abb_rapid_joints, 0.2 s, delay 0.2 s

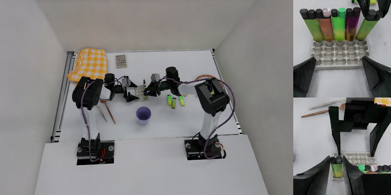R joints 26 111 56 27 -69 -30, 315 15 95, -12 98 -16, 99 13 4, 22. L joints -12 122 48 45 70 28, 362 74 27, 10 -98 -17, -99 -10 0, 90. Camera -153 38 917, 47 -3 -88, -4 -100 2
T_ROB_R: MoveAbsJ [25.6,111.1,55.6,26.9,-68.6,-30.3], vmax, fine, tool0;
T_ROB_R: g_MoveTo 21.6;
T_ROB_L: MoveAbsJ [-11.9,121.9,48.5,44.8,70.2,27.8], vmax, fine, tool0;
T_ROB_L: g_MoveTo 90.0;

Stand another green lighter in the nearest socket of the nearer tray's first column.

T_ROB_R: MoveAbsJ [25.7,111.1,55.6,26.8,-69.1,-30.3], vmax, fine, tool0;
T_ROB_R: g_MoveTo 37.0;
T_ROB_L: MoveAbsJ [-12.1,122.2,48.7,41.5,69.0,29.6], vmax, fine, tool0;
T_ROB_L: g_MoveTo 89.6;
